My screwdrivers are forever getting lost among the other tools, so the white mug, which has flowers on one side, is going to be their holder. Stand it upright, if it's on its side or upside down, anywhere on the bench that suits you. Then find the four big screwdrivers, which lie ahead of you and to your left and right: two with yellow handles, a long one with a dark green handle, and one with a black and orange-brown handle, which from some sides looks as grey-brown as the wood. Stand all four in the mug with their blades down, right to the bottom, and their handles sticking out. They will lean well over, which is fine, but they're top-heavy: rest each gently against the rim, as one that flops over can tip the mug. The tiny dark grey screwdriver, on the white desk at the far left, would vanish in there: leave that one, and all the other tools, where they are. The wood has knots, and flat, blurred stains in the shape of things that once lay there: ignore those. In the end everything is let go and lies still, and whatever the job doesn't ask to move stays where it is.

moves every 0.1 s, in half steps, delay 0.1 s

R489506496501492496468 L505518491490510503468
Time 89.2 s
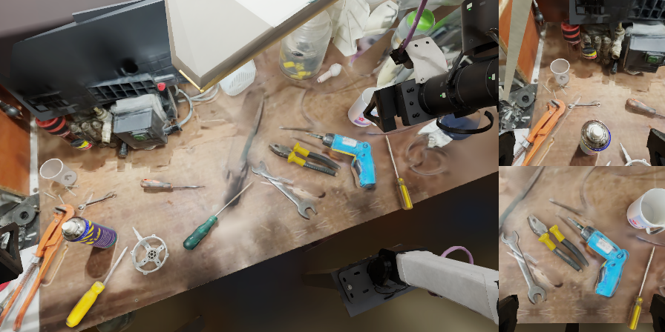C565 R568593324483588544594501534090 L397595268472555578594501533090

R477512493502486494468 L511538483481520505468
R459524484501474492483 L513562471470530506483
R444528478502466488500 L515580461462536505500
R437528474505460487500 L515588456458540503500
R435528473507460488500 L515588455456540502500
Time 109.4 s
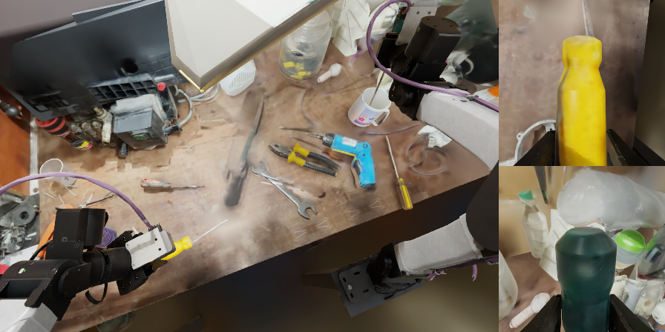C565 R590607384520526594598487483031 L454648268543588520543500410033

R491578512482496502490 L565498555509538499490
R490576513478496500490 L566498556510540497490
R490568515478496500490 L565502553510540497490
R491554518481496499490 L566504551508540497490
R492542516483498500490 L567506548507542494490
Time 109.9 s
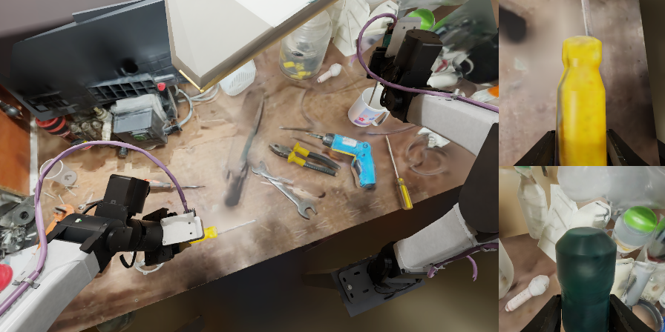C565 R590617386520534592598485484031 L467651278545589510519501402033

R492538514485498499490 L567508548505542493490
R492540510484498498490 L565512542503542493490
R491544507484498498490 L563514537500542494490
R489544506484496498490 L562518535498542493490
R489544506484496498490 L561520532496544494490
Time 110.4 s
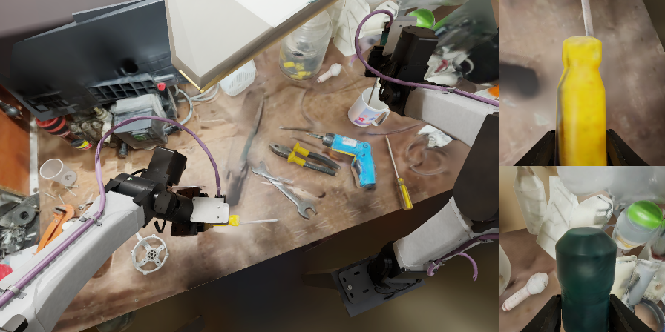C565 R591619388521537591597485484031 L480655289546589500493503400033

R487540506484496498490 L557522531496544494490
R486538508485496499490 L554524527494544493490
R487534506487496499490 L549526523494540493490
R487532501487496499490 L546526520491538495490
R487532499488496498490 L539524515491534495490
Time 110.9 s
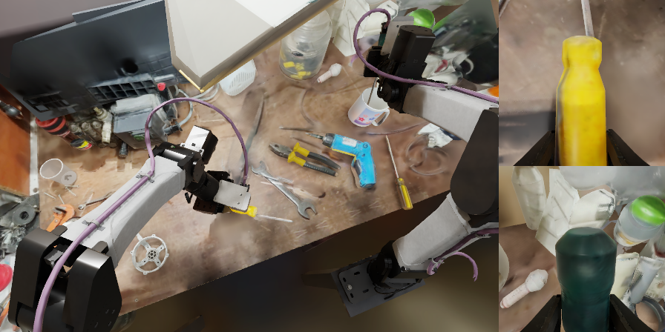C565 R591621390521539590597484484031 L491662300545589489468504405033

R487530499490496498490 L536522512491530495490
R487528501490496498490 L526518504491526496490
R487528501492496499490 L522516500489522496490
R487526499492498499490 L518514498489518496490
R492516499494498500490 L515512495491516496490
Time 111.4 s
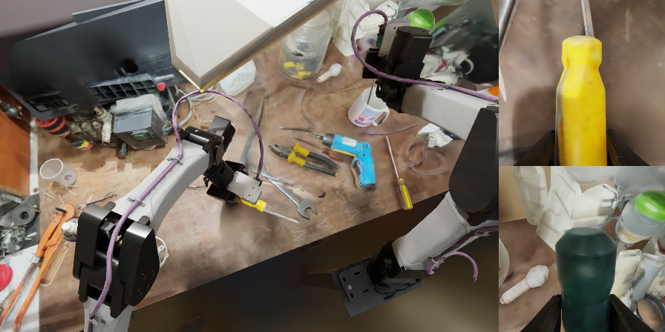C565 R590623390520542589598483486031 L498667307543589483454505412033

R496508499 L512512492491512496490
L510510491491508496490
L507506488491506496490
L505508487491502496490
L503510486493502495490
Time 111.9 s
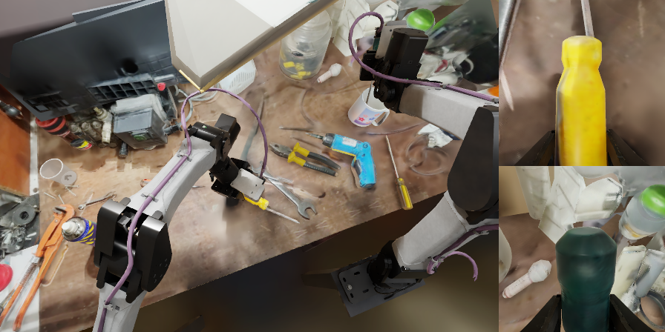C565 R589624389520543588598483487031 L499669308542589481450505414033

L503512486493502495490
L503518486493500495490
L504520484491500496490
L502522484491500496490
L504516484491500496490
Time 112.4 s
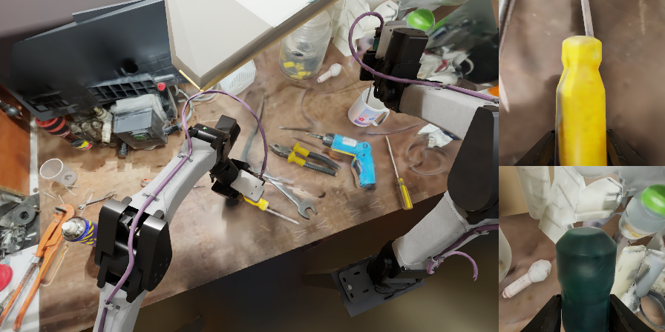C565 R589624389520543588598483487031 L499671308542589480449505414033

L503512486491500496490
L502512484491500496490
L504510484491500496490
L503508486493500497490
L503508486493500497490
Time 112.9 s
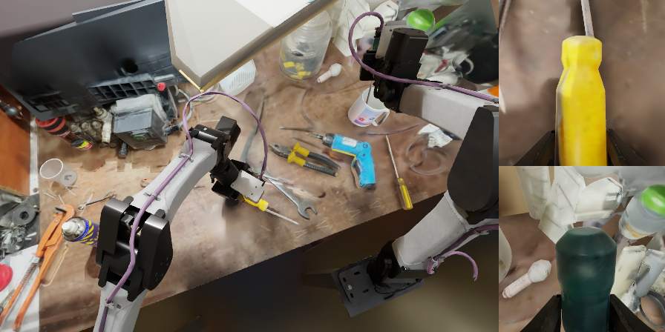C565 R589624389520543588598483487031 L499672308542589480449505414033

L503508486493500497490
L501506487493500497490
L500504489
L498502493
L498500495
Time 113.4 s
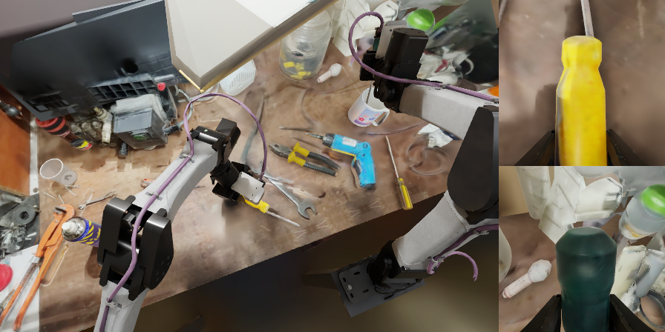C565 R589624389520543588598483487031 L500673306544587477450503414033

hold
hold
hold
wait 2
R500500500500500500522 L499498502500500500522
R500500500500500500522 L499496502502500501522
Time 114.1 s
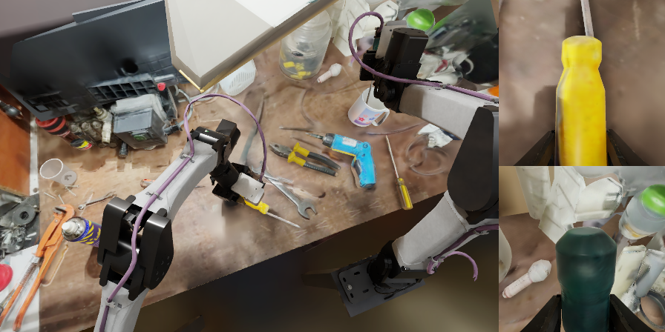C565 R589624389520543588598483487032 L500673306543587477449502414033

R500500500500500500520 L499496502502500501519
L497498501
R498500493 L493492502499500502500
R497496486 L491486501
R497492475500500500507 L488474508
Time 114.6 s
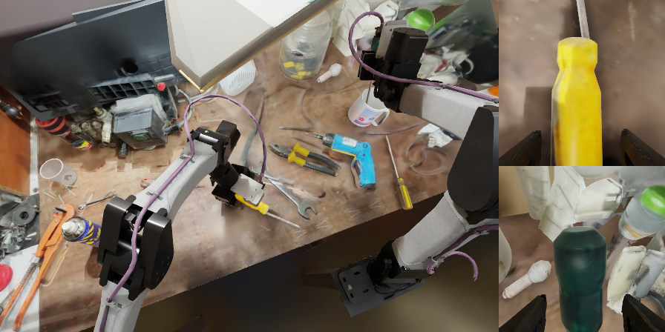C565 R589624390520543588598483487051 L499673304543587475449500414053

R493488463497500501507 L488466515
R490480449500502500500 L475450527511496504500
R487468439 L461444534517492506500
R479476432504502501500 L438440532523486513500
R474490428 L425424533532480517500
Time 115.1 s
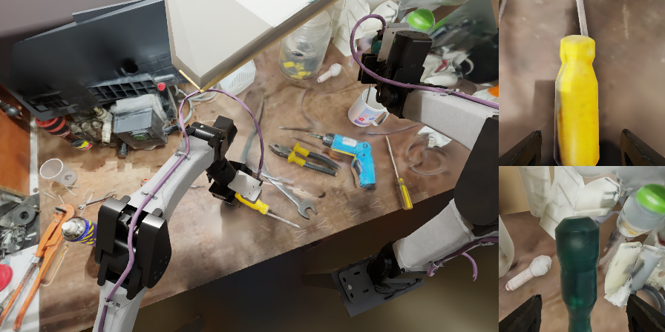C565 R588621383520543588598482487058 L496669306542587476450500413053

R467514425 L415424531537478521500
R462524425 L414432533541478520500
R457528428500502500500 L411452530539476521500
R456526430498500499500 L409468525536476523500
R456522431493494497500 L407474524534474524500
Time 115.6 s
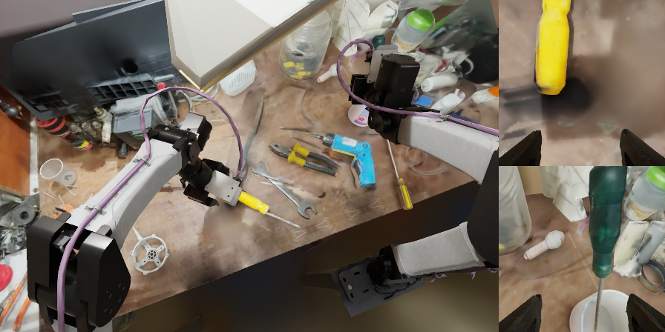C565 R579628369518547586598481490058 L480660304535593492460507409053

R456524430486488497500 L406474526536474524500
R454528424481482495500 L406472528536472524500
R452540419473480492500 L405472530535472526500
R445548414469476492500 L402472533535472526494
R441552413467474491500 L402474533535472526494
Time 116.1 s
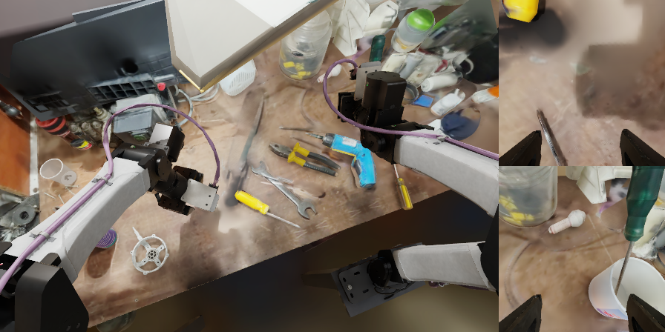C565 R570631359510554584598479502058 L463659302523597506472513405051

R443552414467474491500 L400474532534472528500
R445550414466474489500 L400474532532470527500
R445548414466474489500 L405472536530474527500
R446548413466474489500 L408472537527476523500
R447546415468474490500 L419474537523482518500
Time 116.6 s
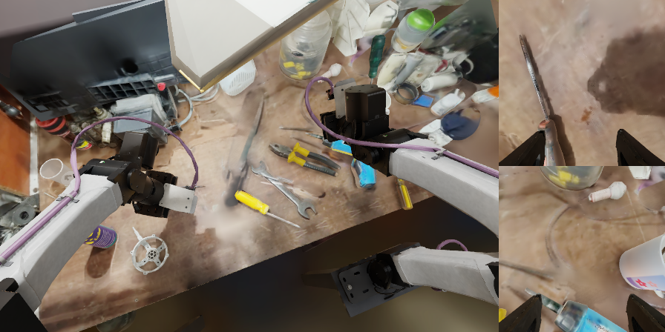C565 R558636347500566575595476521058 L446659303509598517483519403048

R449542416467474491500 L426474536518488514500
R448538418467474491500 L437472536517492511500
R447532420469474492500 L445472537515496510500
R443524425471474493500 L454470540515496510500
R445522427471476493500 L457470544513498510500
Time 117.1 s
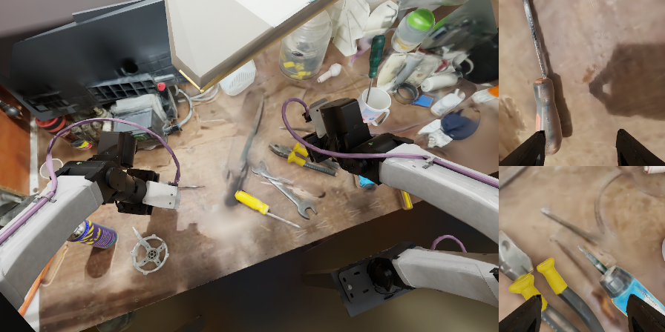C565 R547641336492578562589477540058 L437659304506598520487521403048

R445524427471476493500 L463476539512498509500
R445530425467478491500 L464484533510496508500
R448534424466478489500 L468490526508496507500
R448534424466478489500 L471490525506496507500
R450532423468476490500 L471488530508498507500
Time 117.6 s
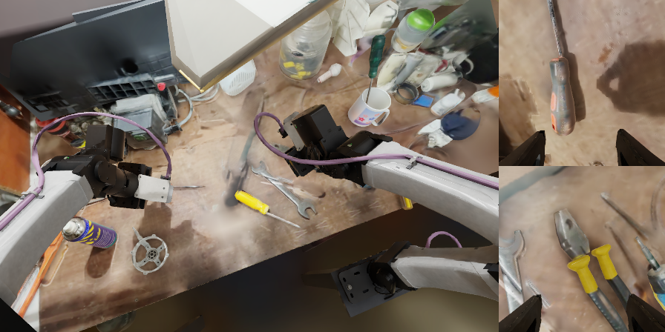C565 R532644326485587547578481559058 L432656308505597523488523404048

R450532423468476490500 L473486530508498507500
R450530423466476489500 L473488530508498507500
R450528425466478489500 L473488530508496507500
R453526426468478490500 L477488527506496507500
R459524428470480488500 L481488523506496507500
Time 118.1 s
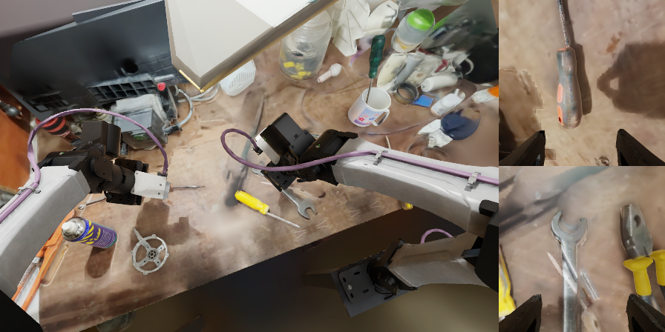C565 R519647316482594530566489574058 L430656310505597523487524404048

R468522434472482489500 L483488521506496507500
R472520440475484488500 L484490519506496507500
R482518448476486489500 L484490519509496505500
R486516452478488489500 L484490519509496505500
R494514455480490490500 L485492518509496505500
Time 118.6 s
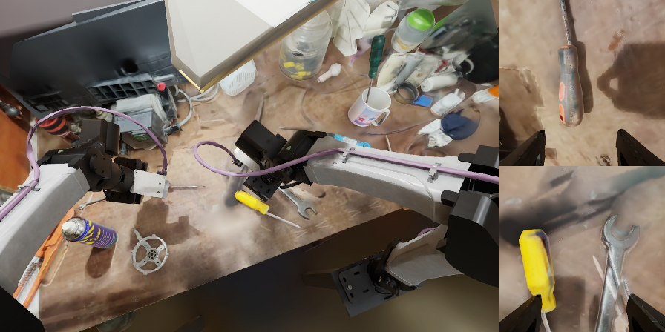C565 R510649311482596520558494581058 L430656310505597523487523404048

R495512457483490489500 L485492516507498505500
R498512461485490490500 L490492513505498504500
R502512462487492490500 L495494509
R506512464487492490500
R505512465487492490500 L501504498
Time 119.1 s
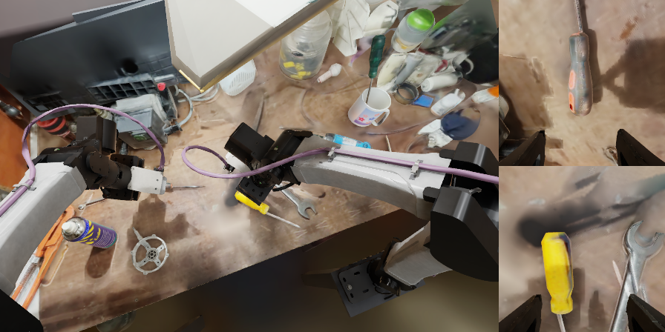C565 R506650308482597514554498584058 L428654313502597526488526404048

R504510467487492490500 L501504496
R504510467487492490500 L501504496
R506510468488492491500 L501504496
R506510468489492489500 L501504496
R510510469491494490500 L501504496
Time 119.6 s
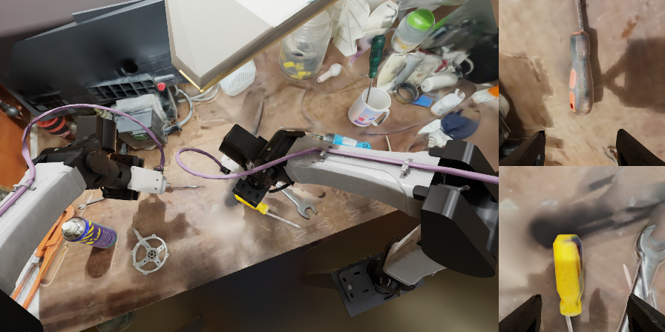C565 R504651306483598511552500585058 L428654313502597526488526404048

R513508473491494490500 L501504496
R516508476491496490500 L501504496
R518508477491496490500 L501502496
R518508477492496493500 L501502496
R518508477492496493500 L501504496
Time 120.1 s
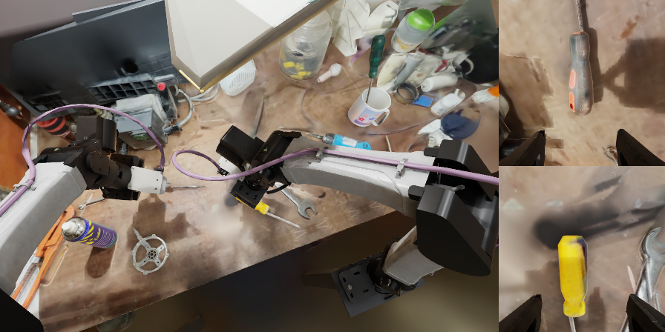C565 R503651306483598510552500586058 L428654313502597526488526404048

R517508479492496493500 L501502496
R515506484494498493500 L501502496
R511506489
R508504495
R503504497
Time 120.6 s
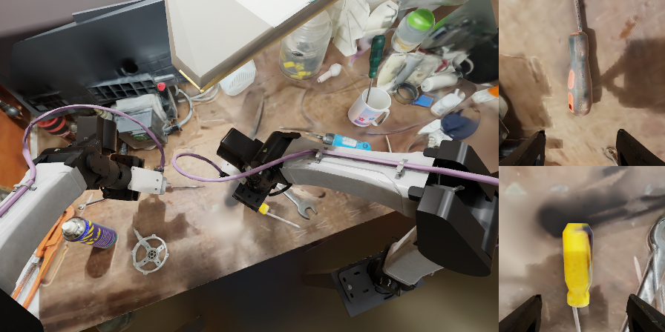C565 R505652303486599506551502586058 L428654313502597526488526404048

R503502497
hold
hold
hold
hold
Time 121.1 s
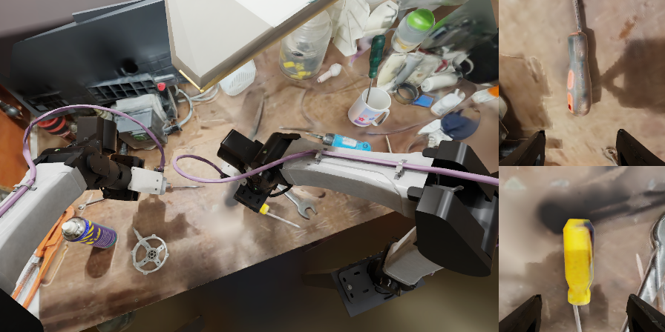C565 R505652303487599506550502586058 L428654313502597526488526404048

hold
R492508503503500503500 L502510511502504501500
R483518506504500506500 L500522522504506500500
R478534507504500506500 L500538528504510500500
R473546509504500506500 L500548532504512500500
R477552508 L502546529504510500500
R481550505 L501540526504508500500
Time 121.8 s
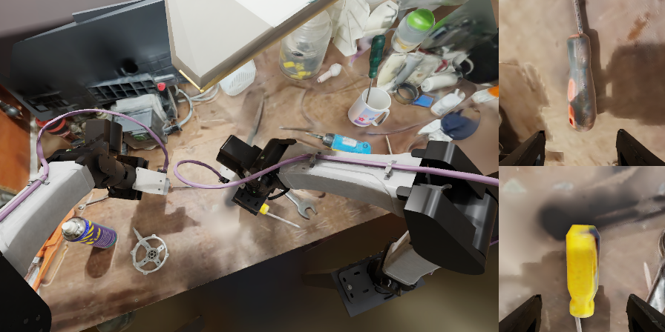C565 R504658302486599506549502587058 L428662315502597525485525404048

R484540509503500503500 L502530522504506500500
R483532511 L502526518
R485528511 L503522514
R490528509502502501500 L502520511
R491526507 L503518510
